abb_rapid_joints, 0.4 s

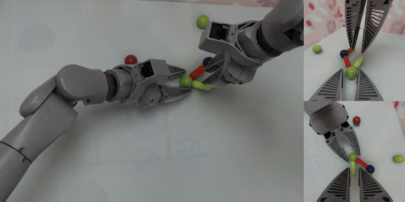R joints 29 -39 -91 -98 45 -69 36, 513 -95 87, 5 17 -98, 95 -32 -1, 26. L joints 17 40 58 -82 -27 11 -42, 521 -45 22, 18 -79 -58, -98 -22 0, 45. Camera 285 132 799, 23 -11 -97, -8 -99 9
T_ROB_R: MoveAbsJ [29.5,-39.1,-91.4,-98.0,45.4,-69.5,36.1], vmax, fine, tool0;
T_ROB_R: g_MoveTo 26.1;
T_ROB_L: MoveAbsJ [16.8,40.3,58.5,-81.5,-27.2,11.2,-41.9], vmax, fine, tool0;
T_ROB_L: g_MoveTo 44.8;

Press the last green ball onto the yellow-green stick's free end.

T_ROB_R: MoveAbsJ [25.1,-38.0,-83.4,-87.5,52.8,-70.8,26.1], vmax, fine, tool0;
T_ROB_R: g_MoveTo 56.1;
T_ROB_L: MoveAbsJ [11.2,43.2,59.6,-85.6,-25.4,17.1,-49.0], vmax, fine, tool0;
T_ROB_L: g_MoveTo 45.7;
